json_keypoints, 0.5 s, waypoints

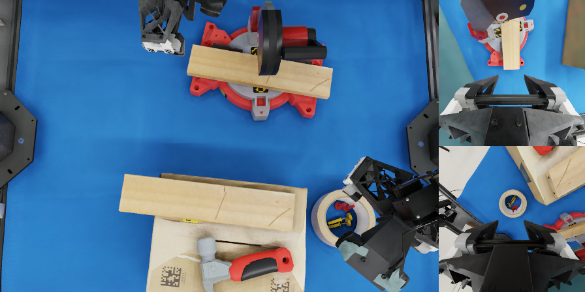R -128 -246 162, 0 -1 -100, 64 77 -1, 67. L 174 70 155, -6 -27 -96, -98 19 1, 67. Camera -178 7 784, 23 0 -97, 2 -100 1
{"right": {"points": [-128.0, -245.0, 282.4, -156.0, -279.9, 162.9, -100.7, -212.9, 161.9]}, "left": {"points": [180.8, 102.8, 269.9, 131.0, 78.4, 155.0, 216.1, 62.0, 154.2]}}

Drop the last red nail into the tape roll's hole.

{"right": {"points": [-128.4, -241.8, 287.8, -157.2, -275.8, 168.1, -101.4, -208.7, 167.4]}, "left": {"points": [180.8, 102.7, 269.8, 130.4, 78.6, 154.9, 216.4, 62.0, 154.1]}}
